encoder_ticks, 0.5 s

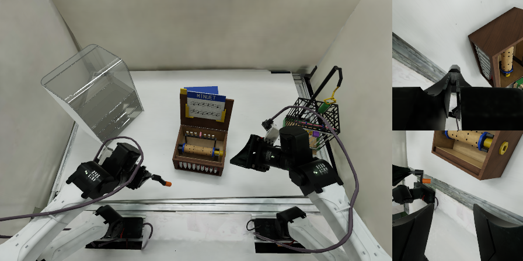R joints 18 49 47 -40 -30 36, 185 -131 221, 45 68 -58, 14 -69 -71, 56. L joints -36 49 46 -63 -10 -95, 157 186 157, 44 -8 -90, 78 -46 42, 8. Camera -80 2 882, 50 1 -87, 1 -100 -1
2256,2601,2580,1595,1705,2463,56,1636,2604,2572,1328,1930,968,8

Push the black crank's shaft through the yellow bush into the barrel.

2256,2601,2580,1595,1705,2463,56,1471,2699,2651,1474,1828,933,0
